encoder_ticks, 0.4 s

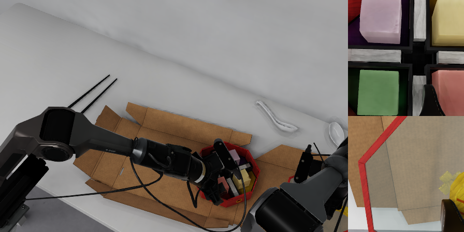R joints -21 101 -76 0 67 -113, 326 -417 118, 4 -1 -100, 100 5 4, 24. L joints -62 129 -97 23 33 -38, 290 -171 46, 40 -35 -85, -66 -75 -1, 44. Camera -201 -297 984, 54 28 -79, 46 -89 0
1812,3197,1179,2046,2815,765,24,1341,3520,948,2311,2427,1613,44

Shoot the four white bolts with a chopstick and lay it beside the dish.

1812,3197,1179,2046,2815,765,10,1357,3475,946,2266,2473,1664,44
